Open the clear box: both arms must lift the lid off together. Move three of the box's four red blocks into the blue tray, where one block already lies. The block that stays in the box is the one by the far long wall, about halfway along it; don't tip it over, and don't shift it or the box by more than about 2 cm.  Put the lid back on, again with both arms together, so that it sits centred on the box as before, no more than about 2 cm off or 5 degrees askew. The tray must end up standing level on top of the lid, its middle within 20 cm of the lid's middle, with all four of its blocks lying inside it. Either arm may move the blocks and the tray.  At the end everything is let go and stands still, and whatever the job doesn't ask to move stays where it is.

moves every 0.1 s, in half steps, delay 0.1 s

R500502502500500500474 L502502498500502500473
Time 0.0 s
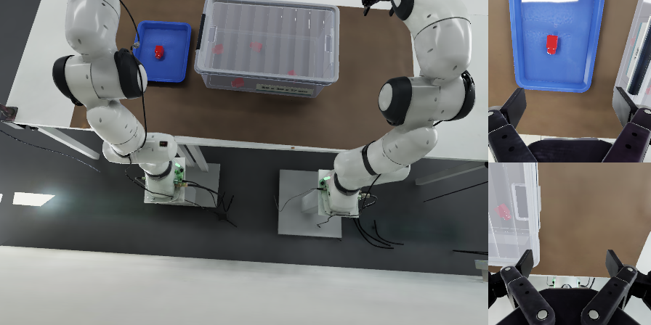C575 R625709443500599488600500498089e619659334 L415711466502600499600498502088e413658348

R498502502500500500474 L504502496502504500473
R495508510502500500474 L515508487504512500474
R491514519506502500490 L524514478508522499490
R485526535510502499500 L543524461516538499500
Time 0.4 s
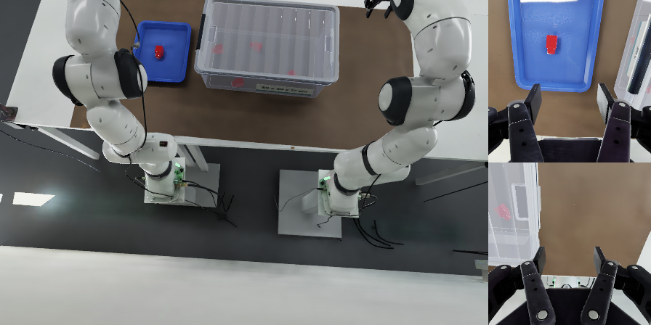C575 R625709444500599488600500498063e619659335 L416712466502600499600498498062e413658346

R480536546512504499500 L556530441522550498500
R470546556514504501500 L574538416528564494500
R465552563516506501500 L584544397531574492500
R461556569518506501500 L589550385535580487500
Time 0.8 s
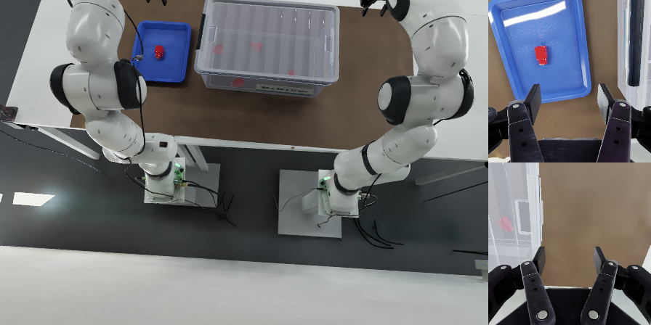C575 R623714450500600494600499498063e619659336 L425716462505600507596497473062e414656338

R459558571520506500500 L591554379535584483500
R460558573520508500500 L589558379534584479500
R462558573520508500500 L587558383532586477500
R464556573520508498500 L587558387530586474500
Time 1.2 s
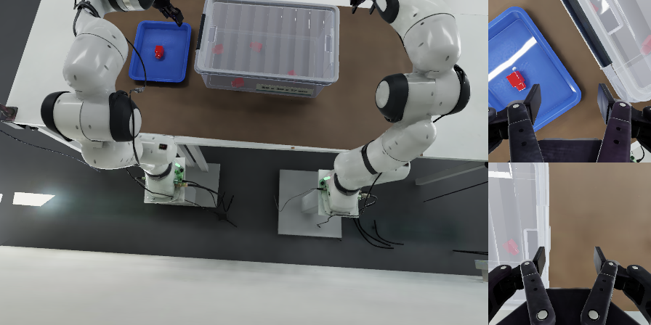C575 R618723461500600504600500495063e618660339 L440724448519597516575496434062e412656318

R466556573520506498500 L590556391528586470500
R466556573520506496500 L592554392523584466500
R468556573522506496500 L592552396521584464500
R471560568520506494500 L585554405517578467500
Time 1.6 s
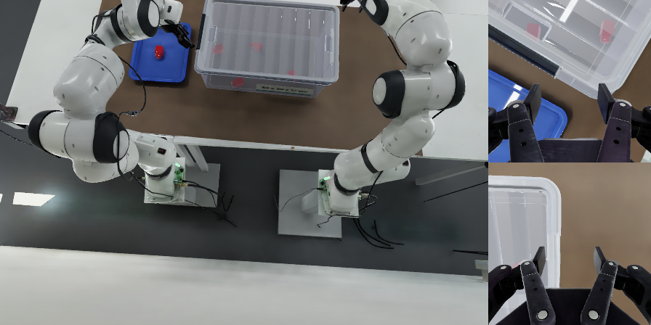C575 R612732474500599515600501493063e617662343 L456734431543590510532496405062e404658308

R475562562518506495500 L579554414514570469500
R480562550514506495500 L565554431510556473500
R483562541512506495500 L556554443508546477500
R490556529510504497500 L537552463507532483500
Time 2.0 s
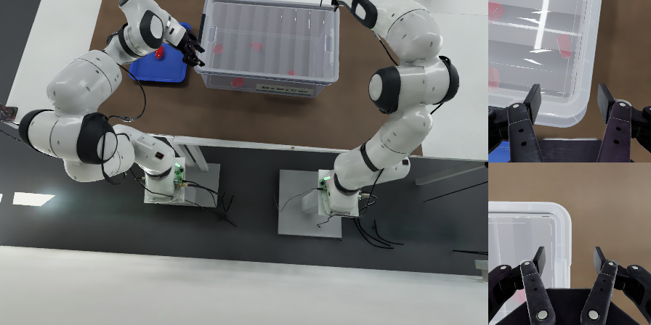C575 R609741481501598522600501491063e616664347 L465742420555584498501497400062e399658308

R494552521508502497500 L527552480505520488500
R497542512506502498500 L516546495503510492500
R498532506504502496500 L510540503504504494500
R500524504504502496500 L507532508
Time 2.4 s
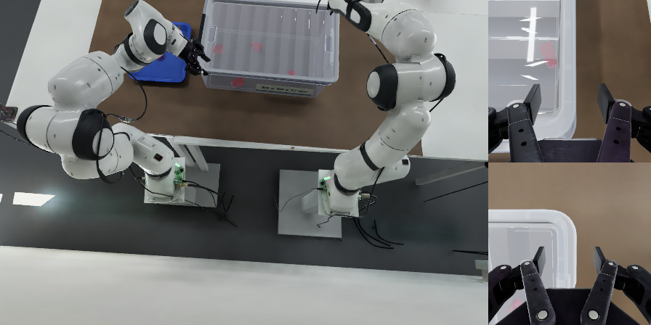C575 R608749484501597524600501490063e616665350 L469749416559581493490498401062e397658311

R500520504 L507526508
R498516504 L506520506
R498514504 L506518506
R498512504 L506516506
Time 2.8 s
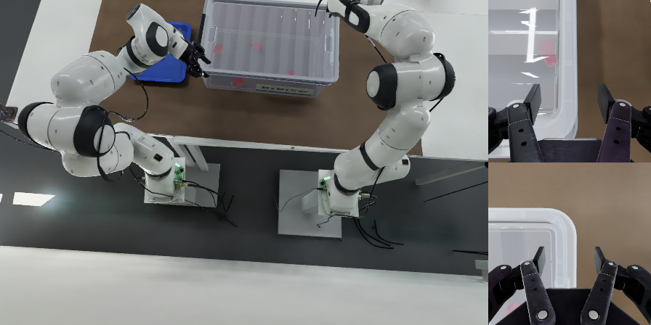C575 R608753484501597524600501490063e616666351 L469753416559580493489499401062e398657312

R498510506 L506514506
R498508504 L506512506
R500510504 L504512506
R500510504 L504512506
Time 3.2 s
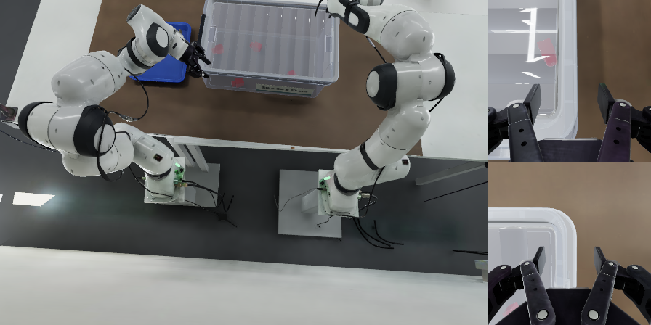C575 R608753484501597524600501490063e616666351 L469753416559580493490499401062e398657313

R500510504 L504512506
R500510504 L504512506
R500510504 L504512506
R498510502 L504512504
R498510502 L502512502
R500510502 L502510500
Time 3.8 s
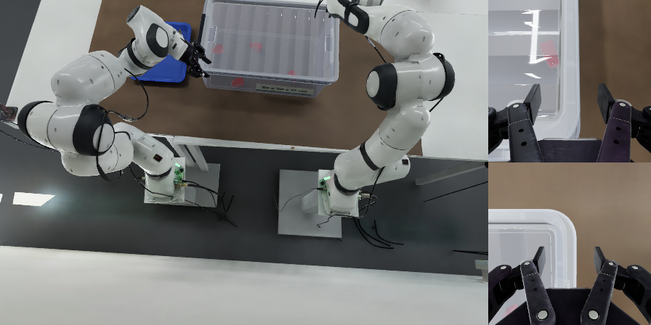C575 R608753484502597525600501490063e616666351 L469753417560579494490500401062e397657313

R500510500 L502510500
R500510500 L502510500
R500500500 L502500500
R500490500 L500492500
R500490500 L500490498
R500490500 L500490498
R500490500502502498460 L500490498498502502460
R500490500502502498460 L500492498498502502460
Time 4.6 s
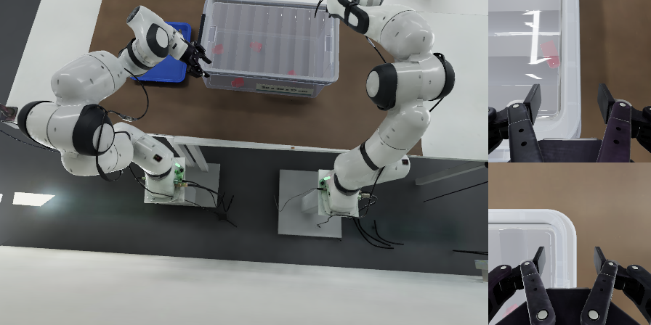C575 R608753484502597525599501490063e616666351 L469753417561579494490500401061e397657313

R500490500502502498460 L500492498498502502460
R504496498500500498460 L500496494498502502460
R504498498500500498471 L499498492496502502470
R500500496498500500478 L498498496498500502478
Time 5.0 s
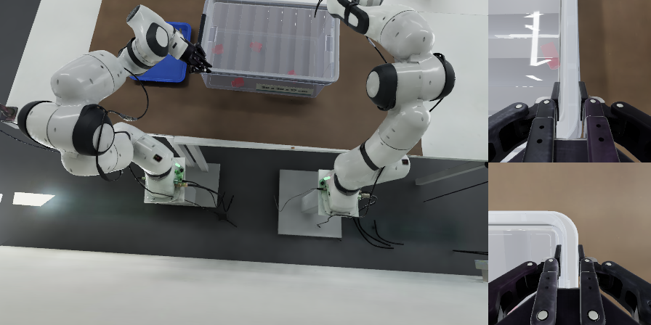C575 R608752485503597526599500490021e616666350 L470753417561579494489501401020e397657313

R498500496498500500480 L498496498498500502480
R498500496498500500480 L498496498498500502480
R498500496498500500480 L498496498498500502480
L498496498
L498496498
L498496498
L498496498
L498496498
L498496498
L498496498
L498496498
hold
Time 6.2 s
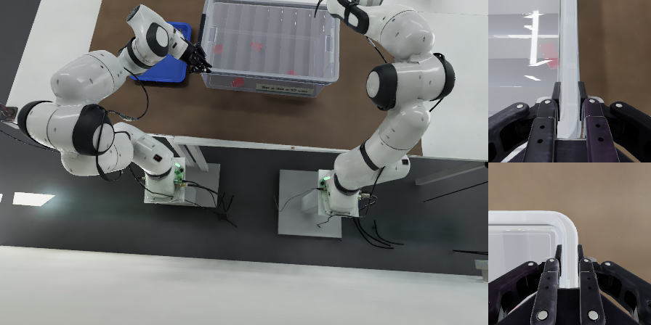C575 R608752484503597525599500489021e616666350 L470753417560580493489500401020e397657313

hold
hold
hold
hold
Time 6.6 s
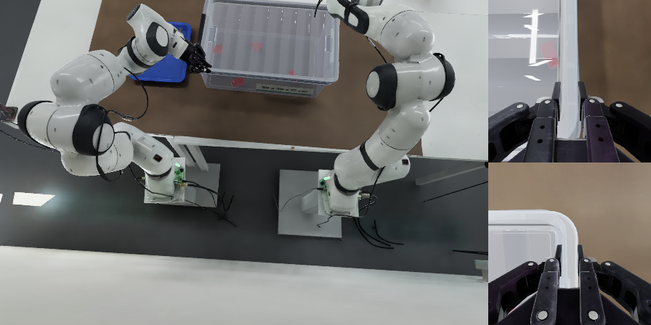C575 R608752484503597525599500489021e616666350 L469752417560580493489500401020e397657313

hold
R500496502502500500490 L502498498502500500490
R500496502504500502490 L502498500
R500490502 L502492500504500502490
R500484502506500502490 L502484500
R500470502508500503490 L502472500506500502490
R500458502508500503490 L502458500508500501490
R502438502508500503490 L504442500508500499490
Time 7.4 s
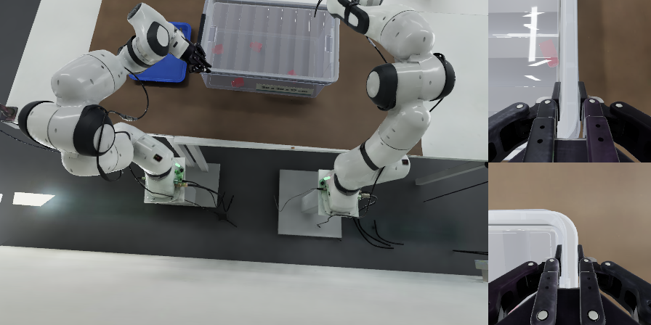C575 R608751484503597525599500489021e616665350 L469752417558581493489500401020e397657313

R504424502508500503490 L506426498508500497490
R518420497508500503490 L519420492508498495490
R529420492506500504490 L533420487508498495490
R557432482506500504490 L558430477508498495490
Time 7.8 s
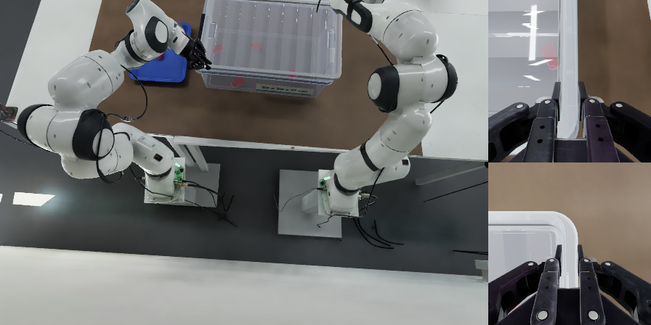C575 R609744484503596526599500489021e616664348 L471745416557582493489500401020e397658310

R578442474506498504490 L580438472508500497490
R607458463506498506490 L609452461508500495490
R631470456506500506490 L633462453508500493490
R652480446506500506490 L650472448507500491490
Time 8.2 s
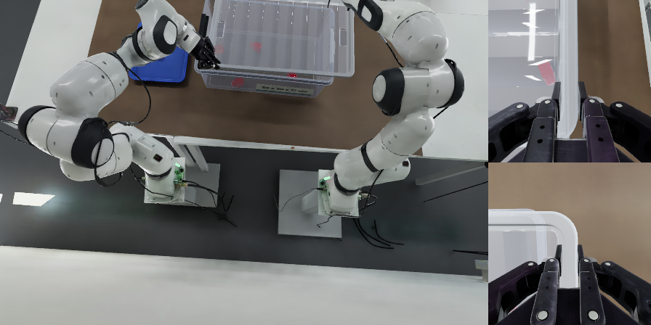C575 R622737480504597526599499490021e619662343 L485739411556583494490499401020e398658308

R662484439506500506490 L658480447507500491490
R666484437508502505490 L661486449507502491490
R670486439510502505490 L661490455505502492490
R672484440510502505490 L661494459506502494490
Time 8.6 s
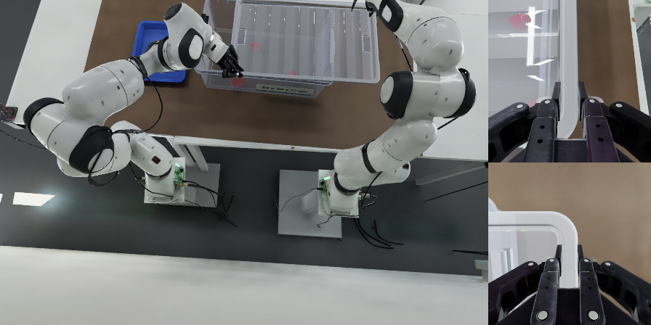C575 R642737472503597524600499491021e622660338 L505737401556583495490500400020e400658309

R672484442512502505490 L664494463506502494490
R674484446512502503490 L666494463506502494490
R674484446512502503490 L666494463504502494490
R672484446512502501490 L666494463503502492490
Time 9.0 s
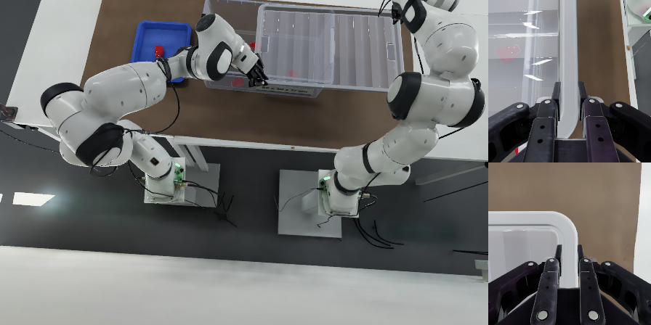C575 R666737463502597524600500491021e625659334 L529737392556583495490501401020e408656316

R672484446512502501490 L666494463503500492490
R672482448512502501490 L665494461504500494490
R673482450512502503490 L668492463504500496490
R673484456510500501490 L670492465504500496490
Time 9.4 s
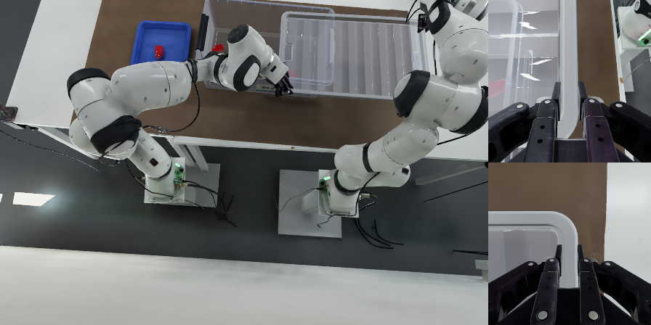C575 R690737452502597525599501490021e629659332 L553737383557582495489501401020e419656324

R676484462510500501490 L672494466504500494490
R676486466508500501490 L676496468502498494490
R678486468508500501490 L678496468501498492490
R680486468508500499490 L680496466501500492490
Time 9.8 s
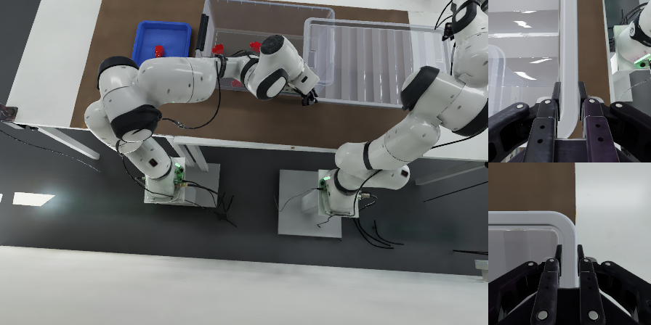C575 R716737442501597525599502490021e636661335 L578737373555583496489502401020e435659335

R682486466508500499490 L682496466501500492490
R674490468508500499490 L676498466501500492490
R668494471508500497490 L670502467501500492490
R645506479508500497490 L646512474501500492490
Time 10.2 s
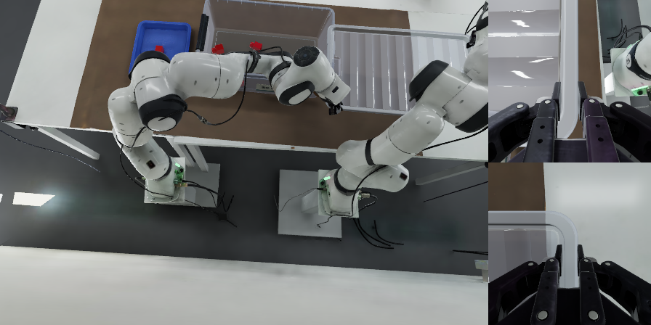C575 R736737435500597525599502490021e643665340 L598738366556583496490502401020e448666343

R625514486508500497490 L627518482502500494490
R594532495508500497490 L596536493502500494490
R572546500508500497490 L572548498
R549566506510500497490 L548570504502500494490
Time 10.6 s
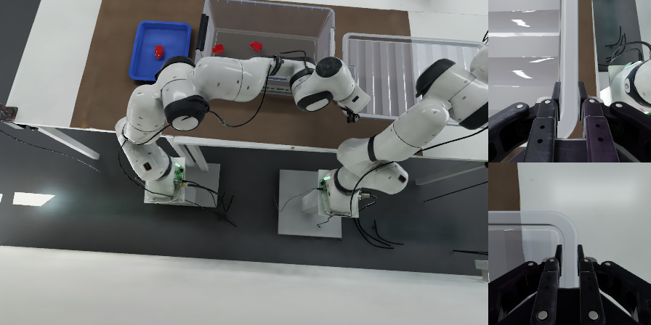C575 R752743430500597525599503490021e652671345 L614743361556582495490501400020e461675346

R535580509510500497490 L535586507504500494490
R527596510512500497490 L527604508505502492490
R521610506512500495490 L521618506505502492490
R516618503510502495490 L516626505505502492490
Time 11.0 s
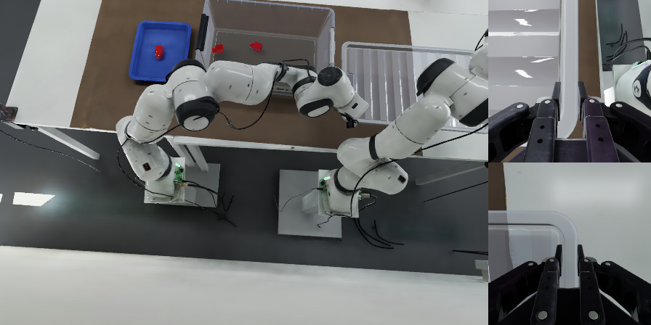C575 R755758431499597524599503490021e655675349 L617758362556583495490500400020e467681349

R514620501510502495490 L514626503505502492490
R514610501510502495490 L512614503505502492490
R516600499510502495490 L512602503507502491490
R516578499512502497490 L514580505507502491490
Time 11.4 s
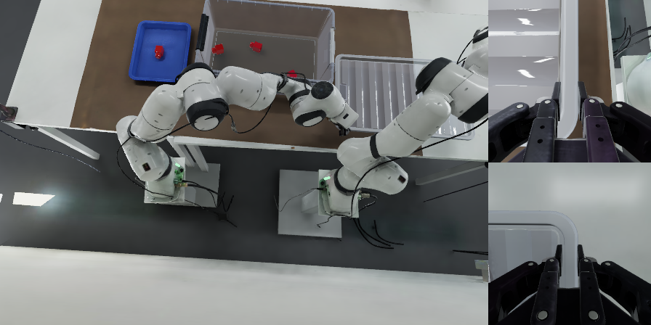C575 R754781431499597524600503491021e658680353 L617781361556583494491499400020e473689351

R518562499512502495490 L514564505507502491490
R518540497510502495490 L514540505507502491490
R520526498510502495490 L514526505505502492490
R520512498508502493490 L517512507505502490490
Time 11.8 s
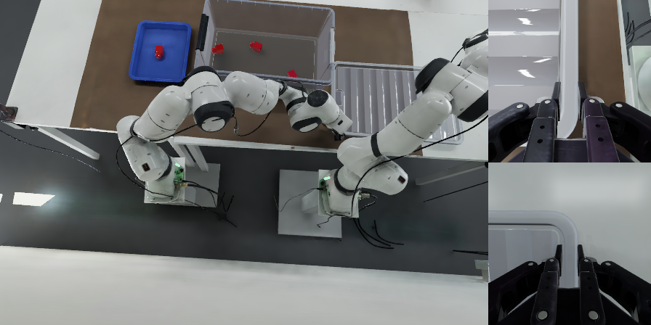C575 R754791431498597525600504491021e660683355 L617791361555583495491500400020e476693352

R520508498506502494490 L517508507503502490490
R520506498505502492490 L517506507503502490490
R520508496503502492490 L517504507501502490490
R520506496503502492490 L517502507501502490490
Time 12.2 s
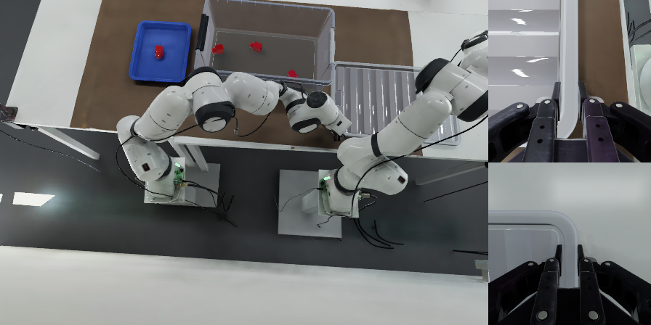C575 R754792431498597525600504491021e661684356 L617792361556583494491499400020e477694353

R520504496501502490490 L517498507499502488490
R522500496501502490490 L517498507499502488490
R520500496501502490490 L515498507501504488490
R520500496501502492490 L515498507501504490490
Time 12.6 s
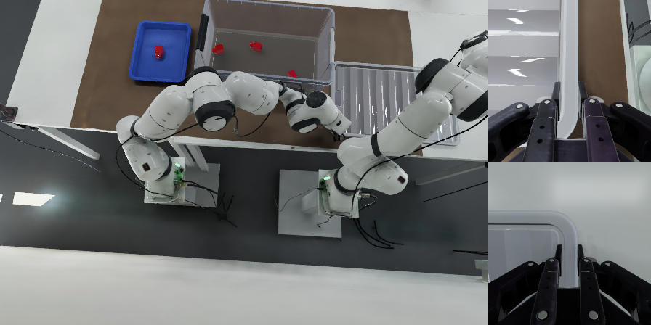C575 R754793431498597525600504491021e661684356 L617793361556583494491498400020e477695353

R520500494501502492490 L515496507503504490490
R520500494501502492490 L515496507503504490490
R520500494501502492490 L515496507503504490490
R520500494501502492490 L515496507503504490490
R520500494501502492490 L515496507503504490490
R520500494501502492490 L515496507503504490490
